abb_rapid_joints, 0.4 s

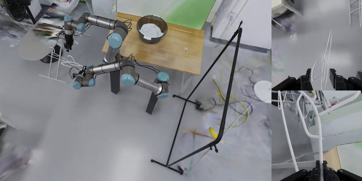R joints -150 -36 60 -104 -157 204, -301 441 129, 83 41 -39, 44 -4 90, 8. L joints 188 -104 113 -95 -66 -185, -292 622 272, -40 -11 -91, 89 20 -41, 44. Camera -1050 -474 1805, 43 18 -89, 52 -85 8
T_ROB_R: MoveAbsJ [-149.5,-35.6,59.9,-104.5,-156.7,204.4], vmax, fine, tool0;
T_ROB_R: g_MoveTo 7.9;
T_ROB_L: MoveAbsJ [187.7,-104.3,112.9,-95.5,-65.8,-185.3], vmax, fine, tool0;
T_ROB_L: g_MoveTo 43.5;

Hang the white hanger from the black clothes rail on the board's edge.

T_ROB_R: g_MoveTo 0.0;
T_ROB_L: MoveAbsJ [188.8,-107.6,114.6,-92.1,-63.3,-179.2], vmax, fine, tool0;
T_ROB_L: g_MoveTo 44.1;
